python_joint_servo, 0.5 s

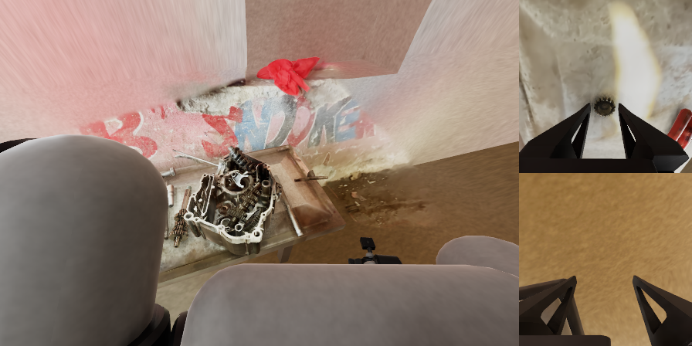R joints 35 21 14 -109 5 56 -2, 290 -358 -269, 24 -20 -95, -14 -98 17, 89. L joints -31 73 -36 -35 3 -36 -68, 319 654 20, 4 -13 -99, -92 -38 1, 44. Torso joints 291. Base. Camera 65 60 516, 69 0 -72, 0 -100 0
right.servo_j([0.613, 0.366, 0.249, -1.897, 0.090, 0.975, -0.041])
right.gripper.move(0.089)
left.servo_j([-0.549, 1.282, -0.635, -0.607, 0.045, -0.636, -1.184])
left.gripper.move(0.044)
torso.move(0.291)
base.move(0.000, 0.000, 0.000)

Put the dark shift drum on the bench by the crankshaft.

left.servo_j([-0.549, 1.279, -0.621, -0.607, 0.045, -0.636, -1.176])
left.gripper.move(0.046)
